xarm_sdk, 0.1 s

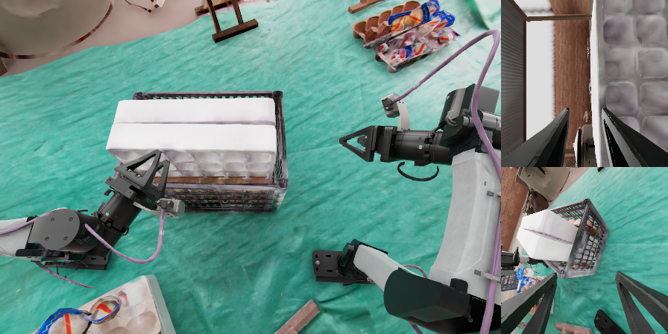R 246 -345 316, 40 70 -60, 37 -72 -60, 79. L 167 63 352, 89 -46 0, 1 1 -100, 42. Camera -20 -138 788, 38 4 -92, 5 -100 -2
right.set_servo_cartesian([246.2, -344.6, 316.0, -135.0, -32.6, -1.2])
right.set_gripper_position(750)
left.set_servo_cartesian([166.7, 63.2, 352.0, -89.8, 0.5, -117.2])
left.set_gripper_position(401)

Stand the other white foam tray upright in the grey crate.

finish()
